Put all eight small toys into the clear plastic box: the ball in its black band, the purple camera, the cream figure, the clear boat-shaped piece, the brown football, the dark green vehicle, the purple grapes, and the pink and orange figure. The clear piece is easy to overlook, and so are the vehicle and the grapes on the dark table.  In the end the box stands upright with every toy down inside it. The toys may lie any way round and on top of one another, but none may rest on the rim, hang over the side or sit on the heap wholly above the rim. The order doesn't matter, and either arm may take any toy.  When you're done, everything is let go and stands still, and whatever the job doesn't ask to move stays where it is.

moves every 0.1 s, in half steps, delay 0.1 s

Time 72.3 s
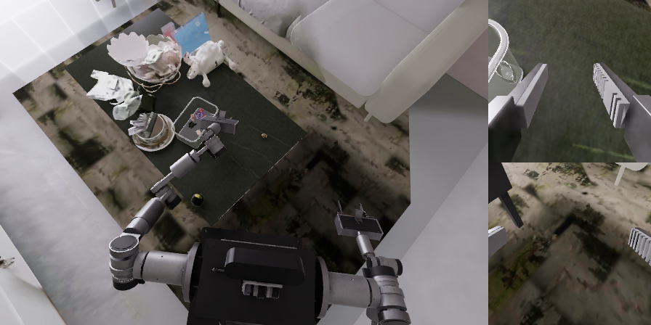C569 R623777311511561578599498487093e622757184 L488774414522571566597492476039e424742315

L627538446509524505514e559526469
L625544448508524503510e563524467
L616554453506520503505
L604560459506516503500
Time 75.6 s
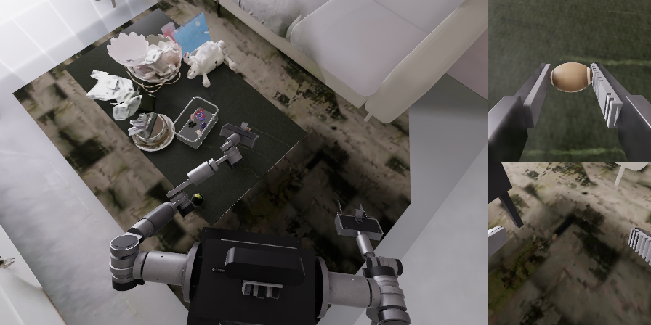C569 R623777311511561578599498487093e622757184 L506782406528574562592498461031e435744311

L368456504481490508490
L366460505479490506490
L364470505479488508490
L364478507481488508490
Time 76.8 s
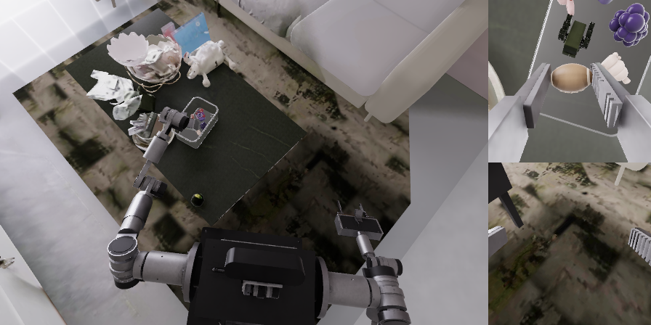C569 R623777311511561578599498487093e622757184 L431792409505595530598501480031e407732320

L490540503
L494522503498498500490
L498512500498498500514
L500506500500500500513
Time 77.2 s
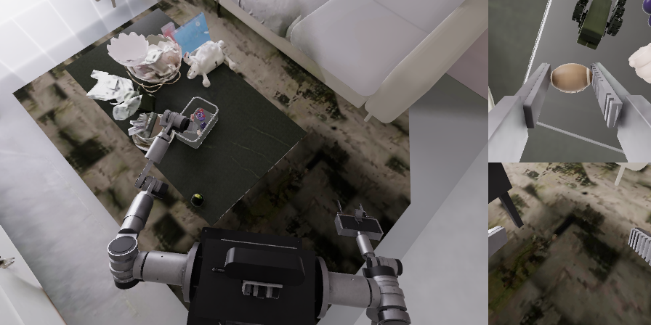C569 R623777311511561578599498487093e622757184 L429800410504596528598501482032e408732320

L500504500500500500510
hold
hold
hold
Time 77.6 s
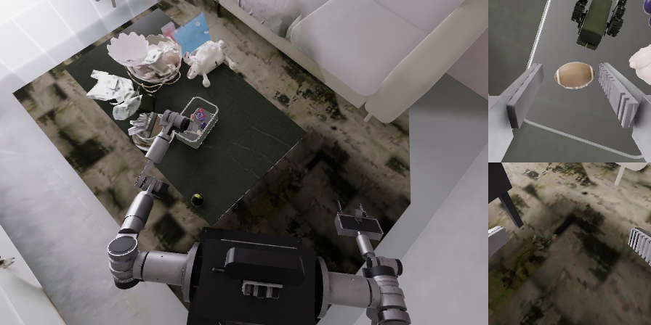C569 R623777311511561578599498487093e622757184 L429800410504596528598501482043e408732320

hold
L502478500
L504458500
L511424487496502500500
L517400470492502501500
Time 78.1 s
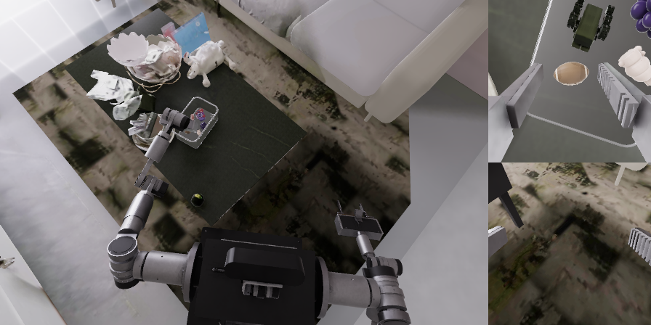C569 R623777311511561578599498487093e622757184 L430794409504596527598501481043e408731321

L524402443492502501500
L525418417492502501500
L525442393490502503500
L525458383490502503500
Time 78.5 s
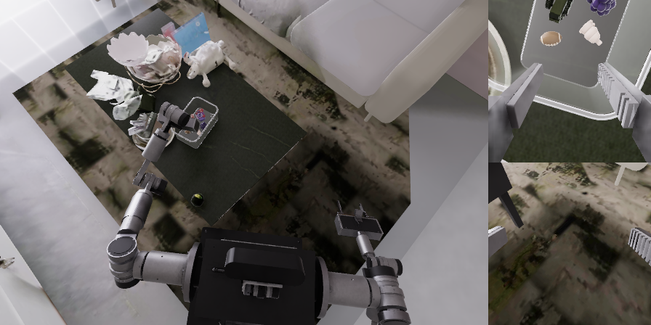C569 R623777311511561578599498487093e622757184 L435775395504598522598501479043e408730321

L525478377488504501500
L525490377488504501500
L525502375488502503518
L524508373488502503518
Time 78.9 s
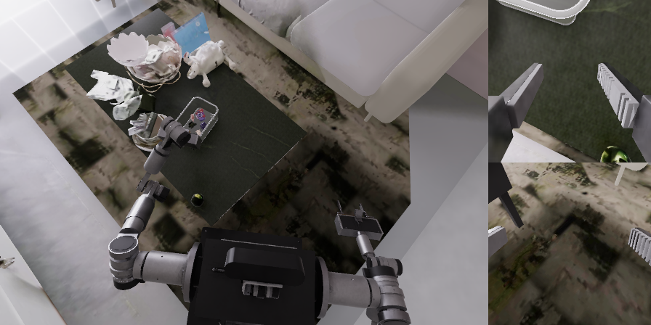C569 R623777311511561578599498487093e622757184 L440770369502599514597501478047e409738316

L522516373488504501529
L523522377488504501520
L523530375490502501522
L521536375490502501511
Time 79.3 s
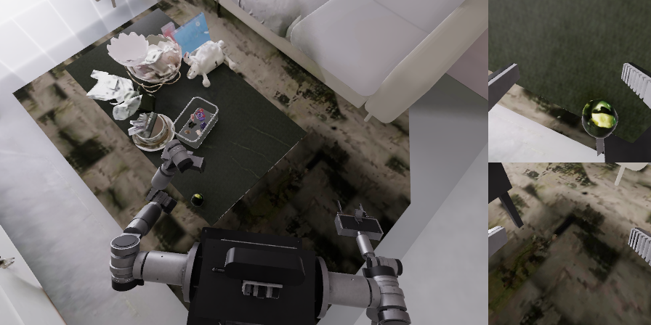C569 R623777311511561578599498487093e622757184 L445773343501600506597501476084e415749308

L518544385490502501505e506550445
L517548396492502501500e490544445
L510546428
L507544457
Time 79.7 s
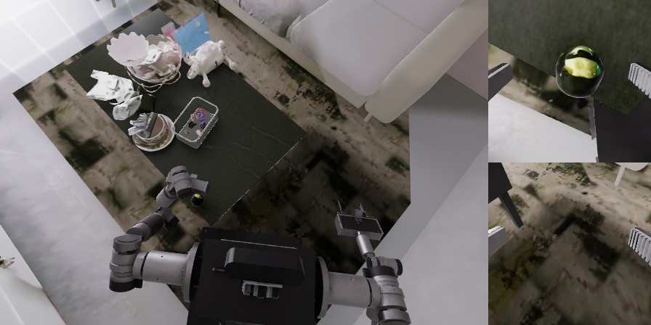C569 R623777311511561578599498487093e622757184 L449782320500600500597500474091e417759297

L502526480
L499508494e482498502
Le485494510
hold
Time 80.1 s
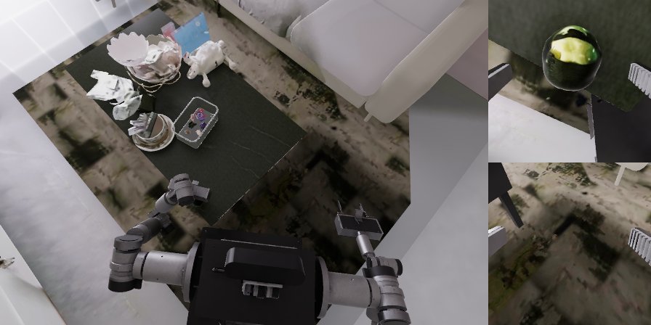C569 R623777311511561578599498487093e622757184 L449786316500600499597500474091e415762293

hold
hold
L502522498498504500500
L504546498498508500500
L502554498498506502500
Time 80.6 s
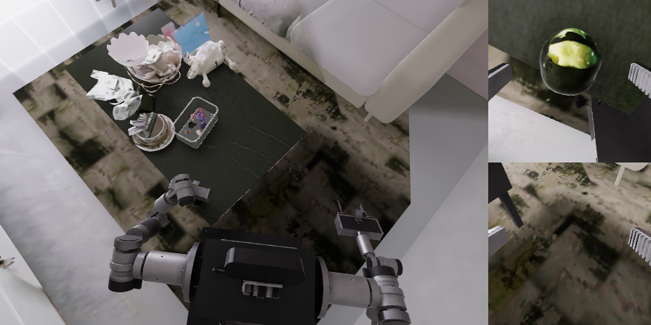C569 R623777311511561578599498487093e622757184 L450789316500600499596499472091e412762292

L500554498500504502500e454502485
L500540498e461500490
L498526498
L500514500500500500460
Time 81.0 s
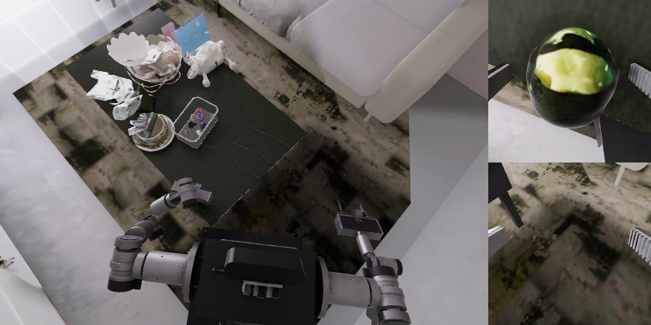C569 R623777311511561578599498487093e622757184 L450798316499600500595500470091e404763289

L500506500500500500460
L500502500500500500460
L500502500500500500460
L500500500500500500460
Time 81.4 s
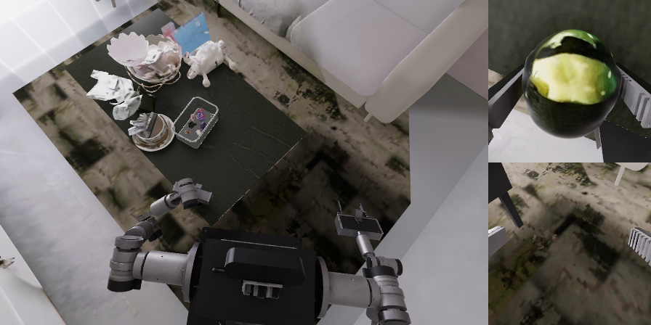C569 R623777311511561578599498487093e622757184 L450800316500600500595500470059e404763288

L500500500500500500460
L499482508500500500460
L498464518
L494442553502504500490
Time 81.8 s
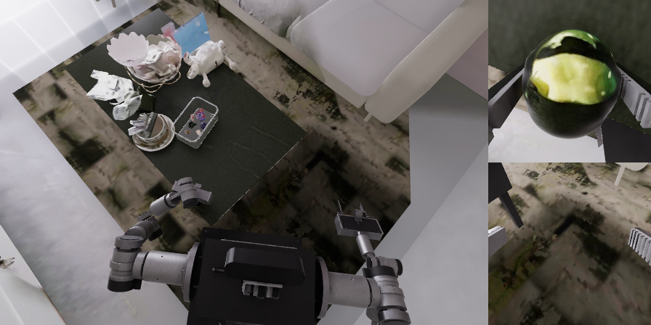C569 R623777311511561578599498487093e622757184 L449798317499600499595501470059e404762291

L491428581502506500490
L489426600504506500490
L489430604504508500490
L486436612504508500490e484420574
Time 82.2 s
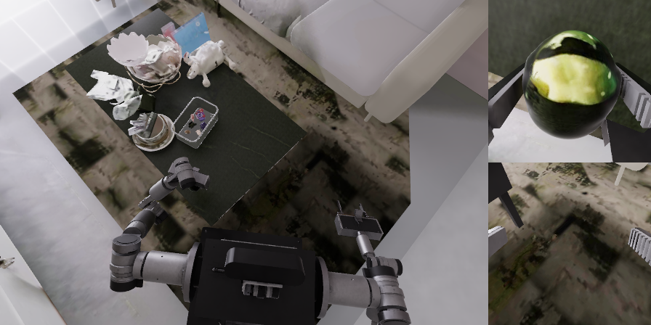C569 R623777311511561578599498487093e622757184 L447784334499600500594501465059e407752304

L485440618504508500490e483416568
L483446621506508499490
L485452618506508499490
L483464619504508500490
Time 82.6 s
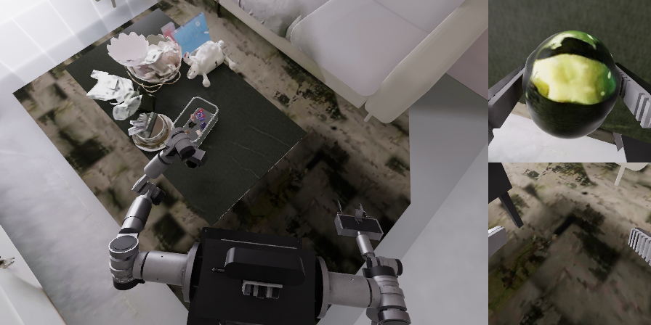C569 R623777311511561578599498487093e622757184 L445773358500600503591501459059e405736317

L481470623506508499490
L479490625506508499490
L478506627504508500490
L480540609504508500490
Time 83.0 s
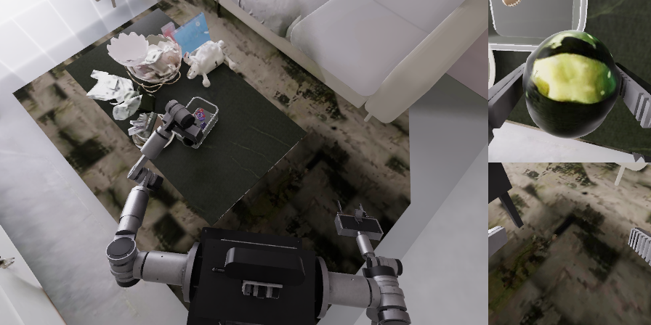C569 R623777311511561578599498487093e622757184 L440770384500600506588502453059e407721325

L480566593506508499490
L484590556504506500490
L489594529502504500490
L493578511
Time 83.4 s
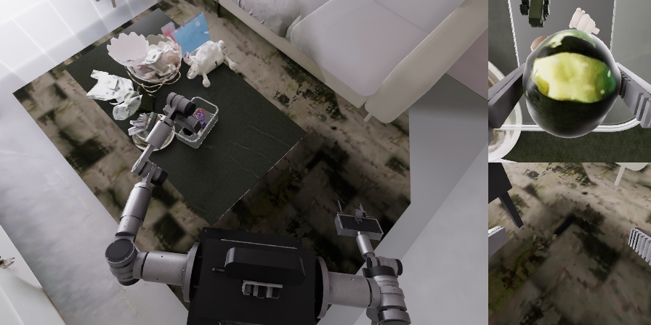C569 R623777311511561578599498487093e622757184 L436785401501600509585503448059e412715328

L496554500502502500490e511528491
L498534500e505526491
L498524496
L500510500500500500514
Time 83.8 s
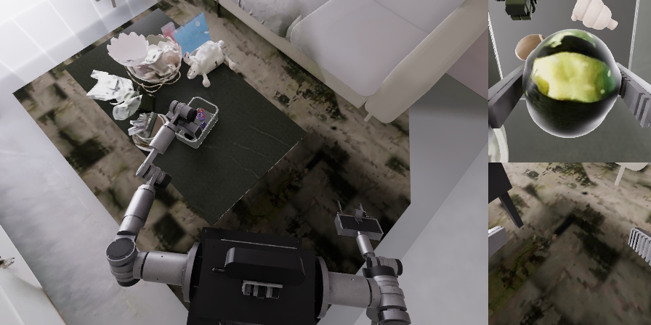C569 R623777311511561578599498487093e622757184 L435796401501600509585504447059e414720327

L500506500500500500513
L500502500500500500510
hold
hold
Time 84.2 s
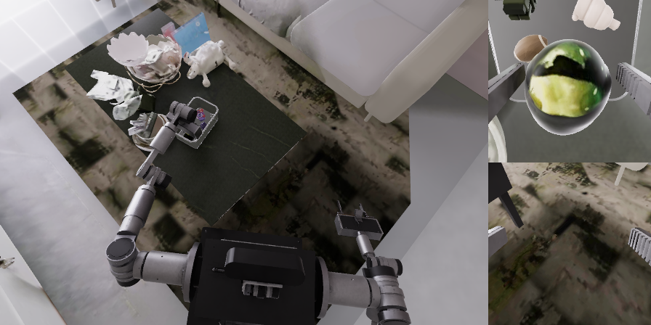C569 R623777311511561578599498487093e622757184 L435797401501600509585504447071e414720326

hold
hold
L500484498
L500466496
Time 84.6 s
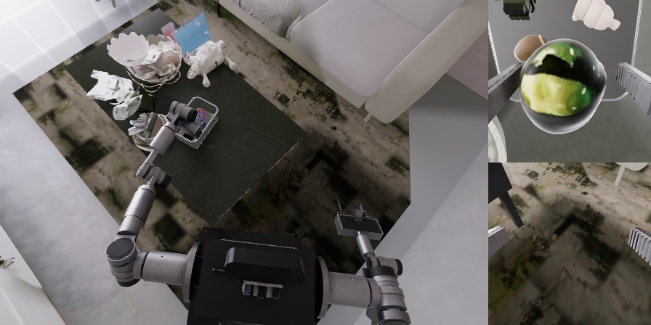C569 R623777311511561578599498487093e622757184 L435796401501600509584504447071e414720327

L499438494
L499416492
L497408492500500500521
L497410492500500500521
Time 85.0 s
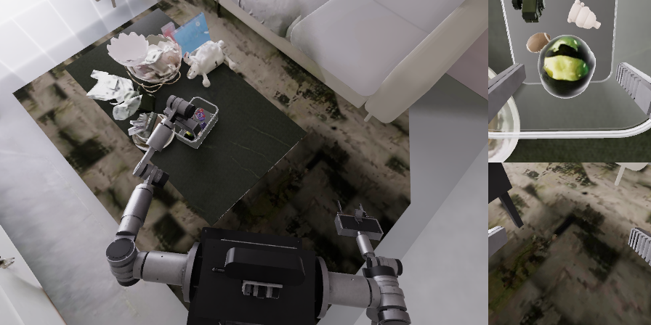C569 R623777311511561578599498487093e622757184 L435783399501600509584504446076e412717327

L499428494500500500511
L500446496
L500474498
L500494500e508506499
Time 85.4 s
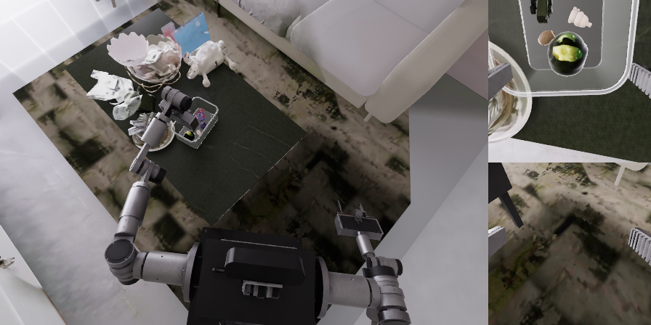C569 R623777311511561578599498487093e622757184 L435769398501600509584504446091e411712329

Le508508499
hold
hold
hold
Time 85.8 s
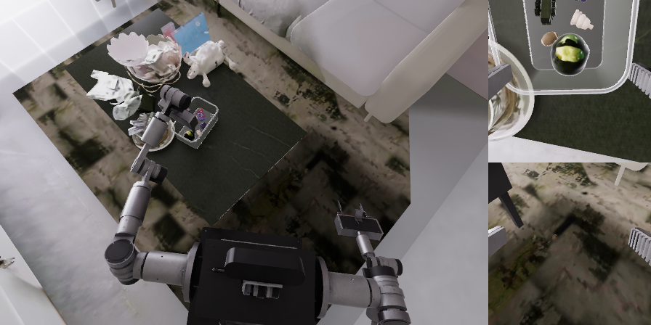C569 R623777311511561578599498487093e622757184 L435768398502600509585504447091e412712329

hold
hold
hold
hold
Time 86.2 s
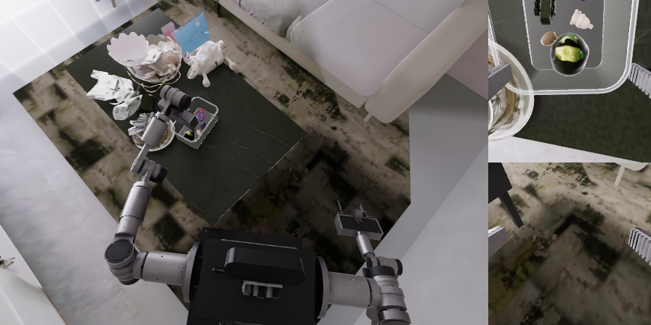C569 R623777311511561578599498487093e622757184 L435768398502600509584504447091e412712329

hold
hold
hold
hold
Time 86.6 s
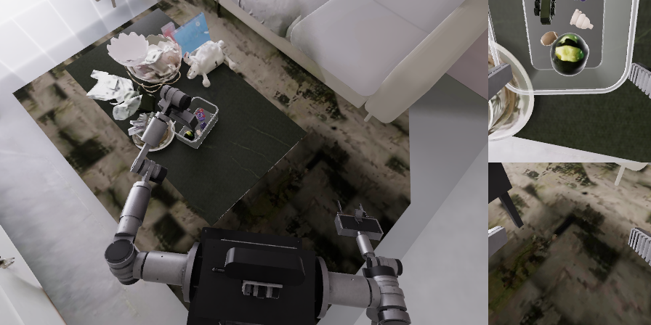C569 R623777311511561578599498487093e622757184 L435768398502600509584504447091e412712329

hold
hold
hold
hold
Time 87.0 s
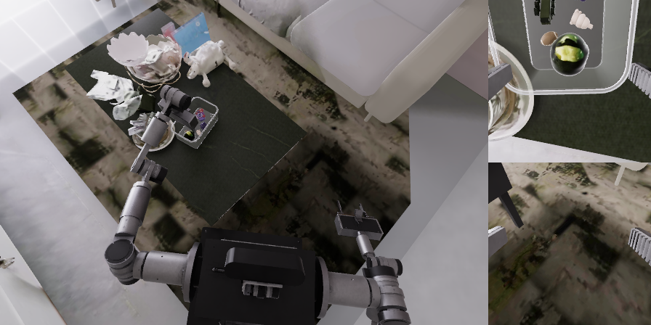C569 R623777311511561578599498487093e622757184 L435768398502600509584504447091e412712329

done
